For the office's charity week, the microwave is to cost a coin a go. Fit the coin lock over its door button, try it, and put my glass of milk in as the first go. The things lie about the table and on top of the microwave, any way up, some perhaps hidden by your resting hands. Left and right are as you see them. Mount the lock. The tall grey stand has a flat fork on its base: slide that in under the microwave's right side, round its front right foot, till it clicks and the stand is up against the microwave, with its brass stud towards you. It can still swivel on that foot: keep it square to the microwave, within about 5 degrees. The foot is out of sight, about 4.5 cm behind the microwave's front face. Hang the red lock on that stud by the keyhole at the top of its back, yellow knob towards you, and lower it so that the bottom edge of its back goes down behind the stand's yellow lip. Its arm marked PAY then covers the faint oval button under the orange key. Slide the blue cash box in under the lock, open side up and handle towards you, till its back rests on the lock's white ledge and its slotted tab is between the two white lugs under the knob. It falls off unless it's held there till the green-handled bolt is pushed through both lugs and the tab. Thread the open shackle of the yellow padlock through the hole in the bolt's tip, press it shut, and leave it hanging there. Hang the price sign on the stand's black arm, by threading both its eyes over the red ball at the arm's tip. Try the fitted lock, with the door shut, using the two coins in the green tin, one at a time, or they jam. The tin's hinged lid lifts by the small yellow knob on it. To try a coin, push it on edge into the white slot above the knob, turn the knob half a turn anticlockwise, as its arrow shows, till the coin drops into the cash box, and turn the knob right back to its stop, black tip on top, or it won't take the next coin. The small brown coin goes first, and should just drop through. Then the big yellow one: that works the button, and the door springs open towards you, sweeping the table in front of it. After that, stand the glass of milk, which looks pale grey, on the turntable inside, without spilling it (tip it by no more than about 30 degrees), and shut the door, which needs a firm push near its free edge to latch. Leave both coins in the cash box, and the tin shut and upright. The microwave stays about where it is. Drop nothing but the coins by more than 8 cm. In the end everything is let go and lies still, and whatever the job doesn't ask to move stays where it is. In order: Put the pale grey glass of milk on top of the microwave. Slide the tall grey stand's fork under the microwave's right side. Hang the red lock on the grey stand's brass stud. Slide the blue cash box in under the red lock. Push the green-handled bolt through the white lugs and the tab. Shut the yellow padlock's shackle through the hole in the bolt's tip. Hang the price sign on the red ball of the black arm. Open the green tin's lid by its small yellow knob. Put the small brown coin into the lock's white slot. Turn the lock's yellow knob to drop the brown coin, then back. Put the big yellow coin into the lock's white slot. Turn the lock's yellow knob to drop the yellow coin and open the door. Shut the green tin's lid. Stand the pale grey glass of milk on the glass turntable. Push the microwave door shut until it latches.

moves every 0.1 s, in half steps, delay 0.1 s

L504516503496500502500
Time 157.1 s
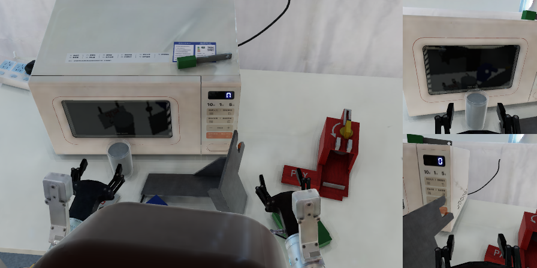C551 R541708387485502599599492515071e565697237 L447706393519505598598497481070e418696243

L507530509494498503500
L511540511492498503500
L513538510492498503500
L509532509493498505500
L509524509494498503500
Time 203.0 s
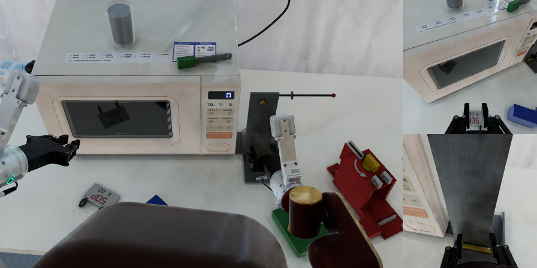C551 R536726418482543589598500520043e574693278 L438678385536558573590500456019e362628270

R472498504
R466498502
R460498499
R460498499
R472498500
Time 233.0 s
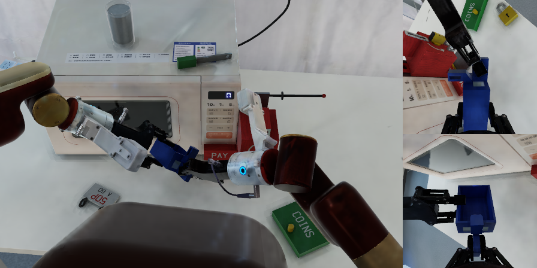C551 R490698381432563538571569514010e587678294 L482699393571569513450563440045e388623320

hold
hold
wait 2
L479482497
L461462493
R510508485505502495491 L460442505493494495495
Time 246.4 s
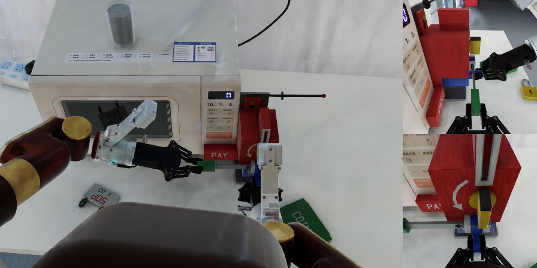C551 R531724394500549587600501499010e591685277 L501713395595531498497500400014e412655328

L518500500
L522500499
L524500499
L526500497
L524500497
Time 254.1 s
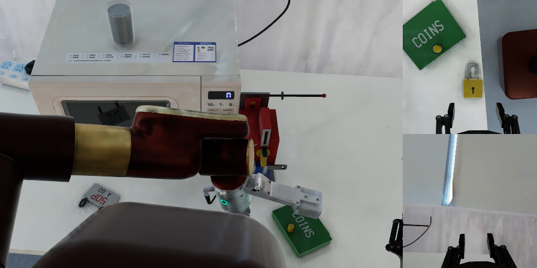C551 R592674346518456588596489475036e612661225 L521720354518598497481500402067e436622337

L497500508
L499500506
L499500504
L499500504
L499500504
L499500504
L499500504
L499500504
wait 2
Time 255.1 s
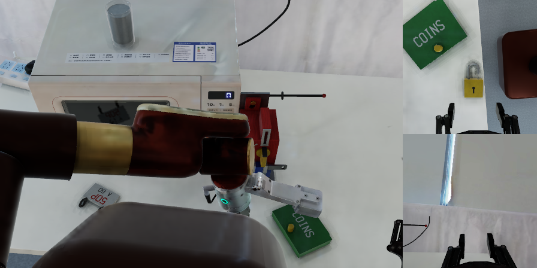C551 R592674346519456588596489474036e611662224 L521720354517598497482500402067e436621337

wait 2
L502526500
L506546499
L505540493
L506530497
L508528501502504500500
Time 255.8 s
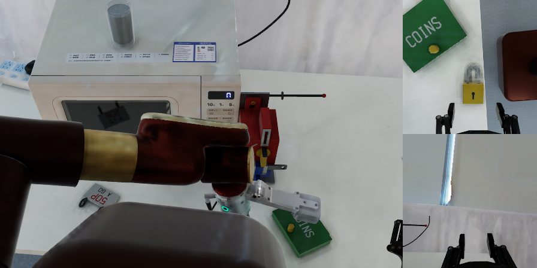C551 R592674346519456588596489474036e611662224 L522727354517598497483500401067e438625337

L506532499
L504526499
L504518499
L506516499
L504516501
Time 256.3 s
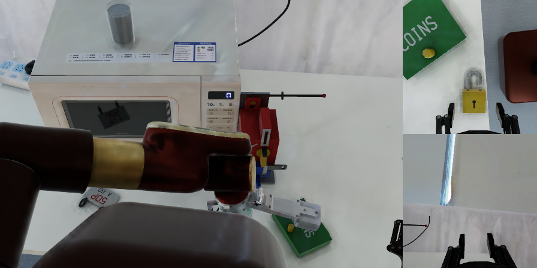C551 R592674346519456588596489474036e611662224 L523732354517598496482500402067e440629337

L502516502
L504516501
L504512501
L502506500500502500460
L502502502500502500460
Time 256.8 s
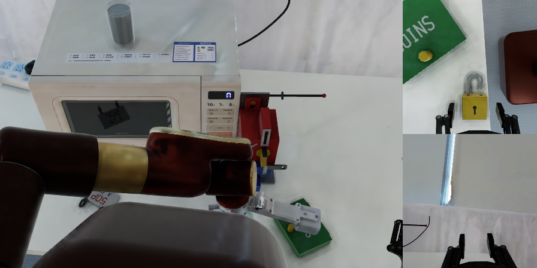C551 R592674346519456588596489474036e611662224 L523735354517598496482499402062e441631337

L502502500502502500460
L502502500502502500461
L500502500500502500461
L500502500500502500461
hold
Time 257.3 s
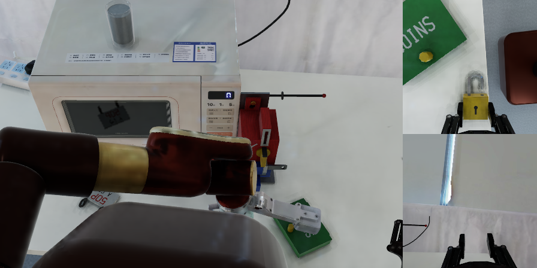C551 R592674346519456588596489474036e611662224 L524736354518598496482499402039e441631337

hold
hold
hold
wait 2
R474506503 L500474500
R447510509 L500446500
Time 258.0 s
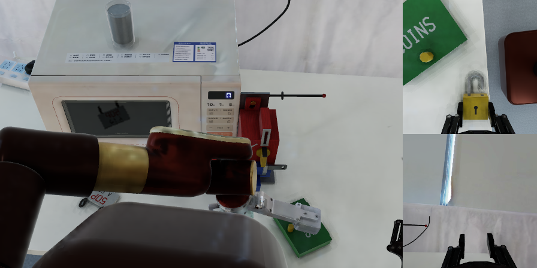C551 R592674346519456588596489474036e611662224 L524736354518598496482500402039e441631337

R429510511e446564491 L505440511493494493490
R427508511e440564491 L510452515486490486490
R431510511 L509462523486490484490
R455506508 L508472515491494489490
R455506508502500502494 L508476517491492489490
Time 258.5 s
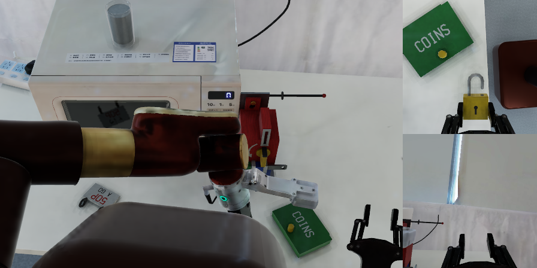C551 R576677348519456588596489474036e599675222 L524725357525596490485494401039e437627337

R439510510502500500494 L512476517486490484490
R429514513502500502495 L509474525484488482490
R455508510 L508482513489492489490
R455508510 L510482515489492489490e490518499
R439510510 L512476513484492484490e486524500
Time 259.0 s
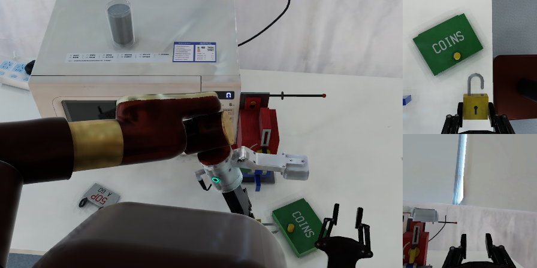C551 R562680351519455587596489474030e590683224 L526721361535592482491485402039e433628337

R427512511 L507476525484488482490
R453508508 L506482519491492489490
R453508508 L510480513488492487490
R439510510 L514474512484490484490
R427512511e435528510 L509474521484488482490
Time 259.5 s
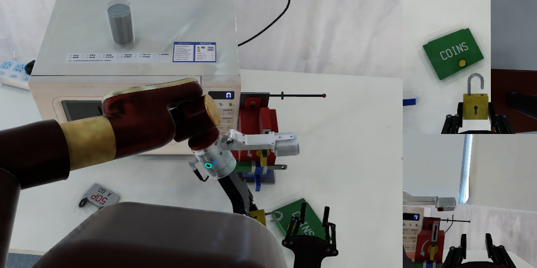C551 R548682352519455587596489474030e580690227 L527716364547585475495474404039e431632337

R453506508e454518504 L508482513490492487490
R455510510 L508476513486490484490
R443510511 L514464516477486477490
R459506507 L511462525474482473490
R486500502 L513462523474484473490
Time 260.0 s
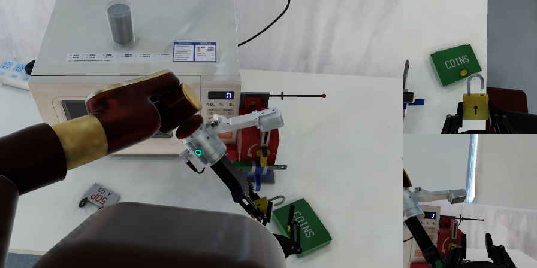C551 R535685354519455587596489474030e569694229 L529711368560574469499462407039e430636336

R498500500 L512462517474484473490
L512460515474482473490
Re489500493 L511460509474484473490
Re489500491 L509460509474484473490
L511460505474484473490
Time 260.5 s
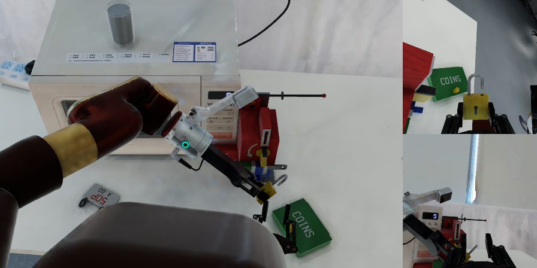C551 R534685355519455587596490474030e567695229 L532702371580548465500441419039e427644335

L508460503474484473490
L508460497474484473490
L509460493474484473490
L509460489474484473490
L508460487474484473490
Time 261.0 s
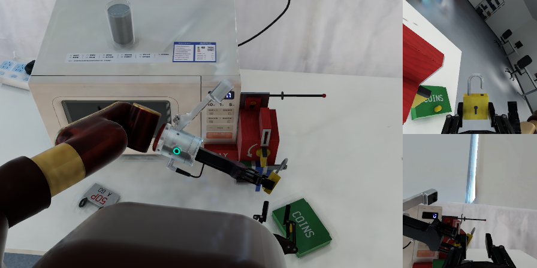C551 R534685355519455587596490474030e566695229 L534693371593520470495425434039e421652331

L508460483474486473490
L508460481477486475490
L504472487486492484490e483534478
L503474490488494485490e487530479
L505472493488492485490
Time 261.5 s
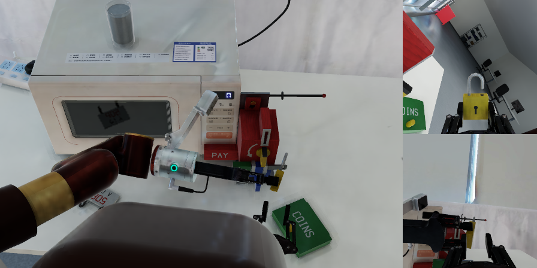C551 R533685355519455587596490474030e566695229 L535687368598500478488416447039e415661326

L503476492486492486490
L501478494488494487490
L500484498493496491490
L500482500493494491490
L502478500493492489490
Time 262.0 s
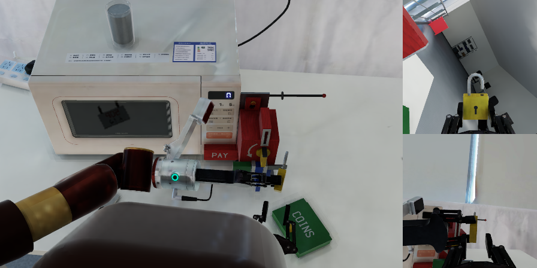C551 R533685355519455587596490474030e566695229 L536683366598488484482413455039e413666322

L501478494490494487490
L499484496493496491490
L498490502
L499490504
L499490504
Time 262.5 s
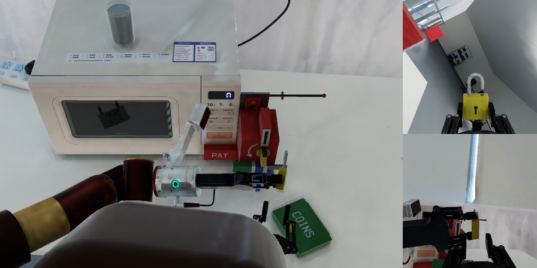C551 R533685355519455587596490474030e566695229 L537681364598482488479412458039e411668319

L499490504
L499490506
L499490506
L499490504
L499490504
L499490504
L499492506
L499492506
L499494504
L499494504
L499494504
L501494504
L501494504
L499494504
L499494504
L501494504
L500494502
L500494502
R503494512 L500494502
R505490524 L500494502
R508484529 L500494502
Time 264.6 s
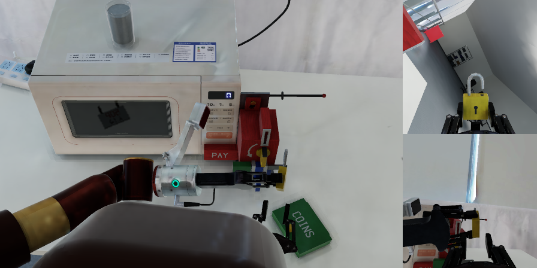C551 R534685356519455588596490474030e566695229 L536680365598482489479412458039e411668319

R508484529 L500494502
R506488519 L500494502
R504490516 L500496500
R504490516
R504490518
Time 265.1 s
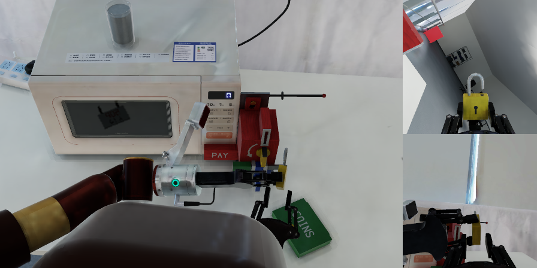C551 R535682361519455587596490474030e566696233 L536680365598481489478412458039e411668319

R503492512
R503492510
R503492512
R504490514
R504490514
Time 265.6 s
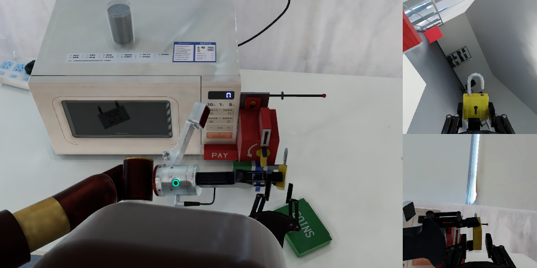C551 R535681364519455587596490474030e566697234 L536680365598481489478412458039e411668319

R503492508502500502470
R502496504502500502470
R502498502500502500481
R498500502500500500487
R498500500500500500487
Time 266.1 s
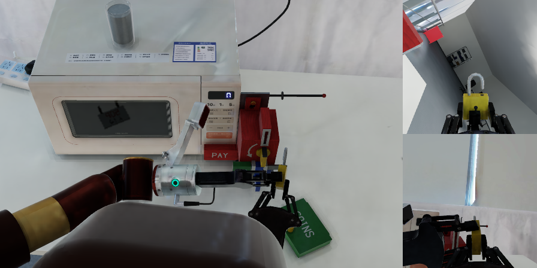C551 R536680365519455587596490474014e565697236 L536680365598481489478412458039e411668319

R500500500500500500488
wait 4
L500500500500502500516
L500500500500502500516
L500500500500500502514
L498506502
L498504502
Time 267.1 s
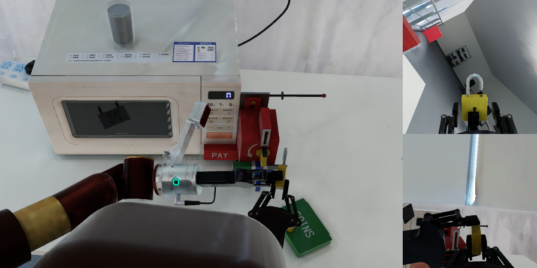C551 R536680365519455587596490474014e565697236 L537679365597481488478412458054e411668320

L498504502
L498504502
L472508506
L449512509
R505506505497500492490 L436518518511500505489
R509514511492502483490 L442520519521500509489
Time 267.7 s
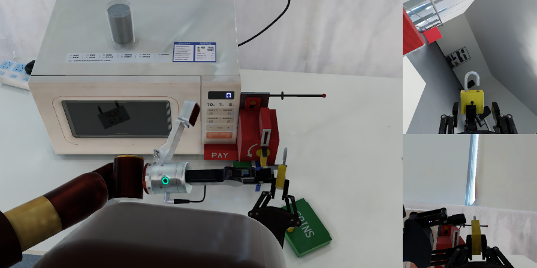C551 R536681365519455587596489474014e566697236 L530679366597481488477412458052e408667319

R516520516488504471490 L458514534530498512479
R518522518486504468490 L474508536534498512485
R521526520484504466490 L482506535536498512491
R521526520483504464490 L484510532536500514500
R523526519483502464490 L482516535536500514500
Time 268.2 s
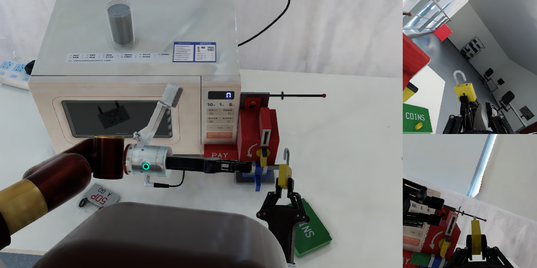C551 R539687370511463592588461474014e572696235 L522681373599493485484426435031e406662321

R523526519486502466490 L482518537536498514500e505488509
R523526519486504466490 L482528535534498514500e505494507
R521526522483504464490 L482524535534498510500
R521522522486504466490 L482532535536498512500
R523522519486504466490 L482540535536498514500
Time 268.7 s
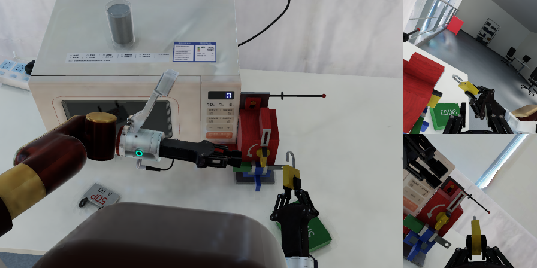C551 R545695375503475597570432480014e580693236 L518686381599507486491449415031e407658324

R523524521483504464490 L482548535534500514500
R521522522486502466490 L482552533534500514500
R521520522486502466490 L480558535534498514500
R521524522485504464490 L480562535534498514500
R519522522486504466490 L480566535534498514500
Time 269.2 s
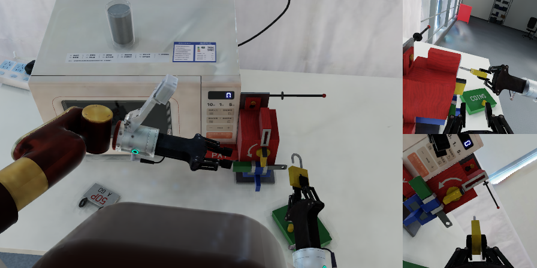C551 R550702380501488599547412489014e586691239 L515696388598520490495474403031e410657326

R517524520484502468490 L480566535532498512500
R510512513491500479490 L485544522519498508500
R510512515491502479490 L488538516513498508500
R516524518486504470490 L488540518517498508500
R519524520486502468490 L492530513511498507500
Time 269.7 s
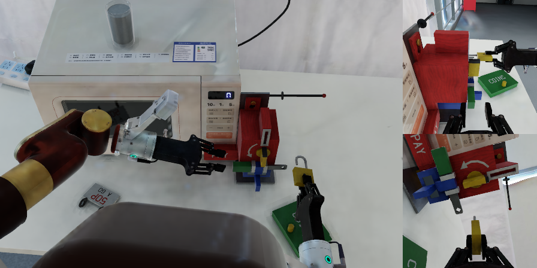C551 R554707384502500600523403499014e591689243 L512707394596528496497497400031e414658327

R514518518488502471490 L493520505
R510510513492502483490 L494510501
R493504507497500492490 L494510501
R486500504 L494510501
R482502502 L494510501
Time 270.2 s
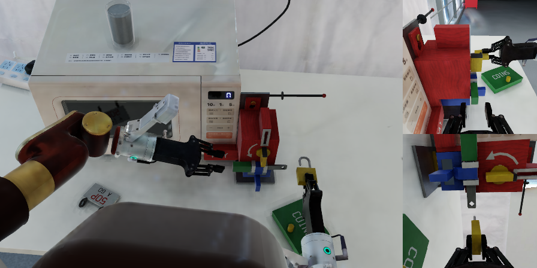C551 R556712387505508600502400508014e594688249 L512709395595530498497502400031e415659327

R484502502 L494510501
R484502502498500498490 L494510501
R484502502 L494510501
R486498502 L494510501
R492500501 L496506502
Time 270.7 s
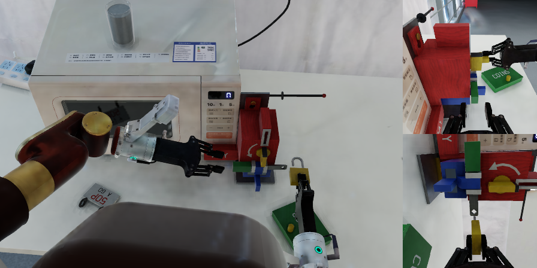C551 R553712387505509599501400509014e592689250 L511710395595530498497502400031e415658327

L498504500
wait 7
R494500501500498498490 L512506500
R488500502501498496490 L522510499
R490502501 L520506497
R490502499 L514504500
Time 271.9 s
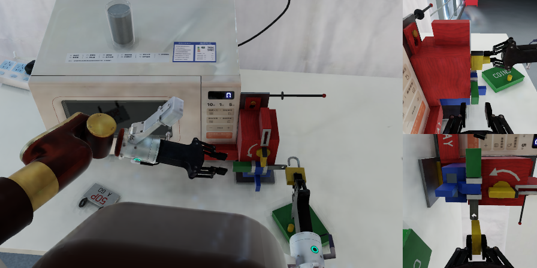C551 R551712388504509600500400509014e592689251 L514712395595531498497501400031e416659327

R490498499 L514506502
R490498499 L518506498
R494500501 L514504498
R492500501 L512504500
R490500499 L514504500
